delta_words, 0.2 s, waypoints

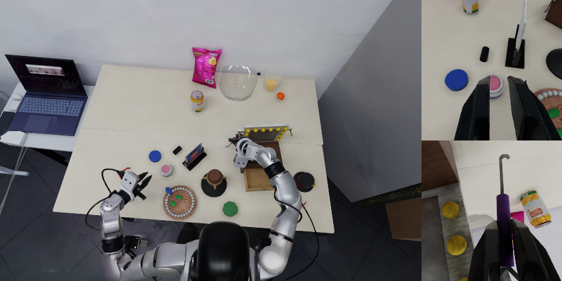R 114 856 380, -24 77 59, -96 -28 -3, 12. L -227 827 218, 53 42 74, 81 0 -58, 16. Camera 1001, 1 92 40, 100 -1 0

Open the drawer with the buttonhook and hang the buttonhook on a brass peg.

R right 3 down 5 tipright 1 close 12 L right 0 tipaway 0 open 2
